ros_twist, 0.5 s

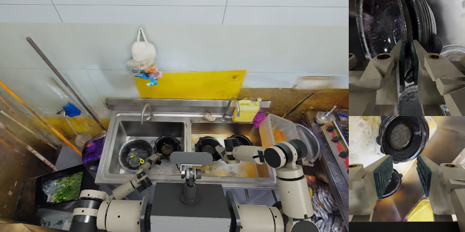R 418 -211 100, 53 3 -85, 70 55 45, 29. L 471 186 -126, 63 -32 -71, -62 33 -71, 6. Camera -103 46 1269, 56 3 -83, 4 -100 -1

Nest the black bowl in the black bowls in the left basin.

right_twist: {linear: {x: 0.000, y: 0.000, z: 0.000}, angular: {x: 0.00, y: 0.00, z: 0.00}}
right_gripper: {position: 0.029}
left_twist: {linear: {x: -0.002, y: 0.000, z: -0.009}, angular: {x: 0.21, y: 0.29, z: -0.01}}
left_gripper: {position: 0.016}
